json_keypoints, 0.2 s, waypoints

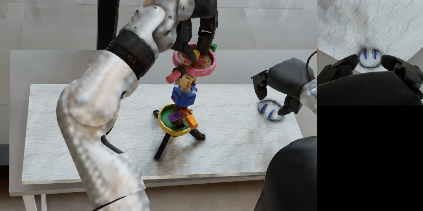R 403 -193 106, -2 -1 -100, 79 61 -2, 41, tips -22 74 125, -21 123 117, -53 60 56. L 354 30 297, -26 -16 -95, 73 -68 -8, 18, tips 1 69 126, 1 94 129, 42 40 58. Camera -135 202 780, 61 -16 -78, -8 -99 14
{"right": {"points": [405.1, -191.7, 225.8, 379.2, -211.2, 106.4, 427.1, -174.0, 105.3], "thumb": [-21.8, 74.1, 125.1], "index": [-20.7, 122.9, 117.1], "middle": [-53.4, 59.9, 56.5]}, "left": {"points": [384.5, 49.5, 411.5, 367.7, 17.0, 295.6, 339.8, 42.7, 298.7], "thumb": [1.5, 69.1, 126.4], "index": [0.7, 94.1, 129.4], "middle": [42.3, 40.4, 58.4]}}

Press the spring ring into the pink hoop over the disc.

{"right": {"points": [405.8, -193.0, 209.4, 381.4, -211.1, 89.9, 426.4, -176.4, 89.0], "thumb": [-21.9, 73.6, 125.2], "index": [-20.8, 123.1, 117.1], "middle": [-53.3, 59.9, 56.4]}, "left": {"points": [388.7, 50.4, 427.1, 373.7, 15.4, 310.8, 339.4, 47.6, 315.2], "thumb": [1.7, 68.0, 126.7], "index": [1.0, 95.1, 129.7]}}
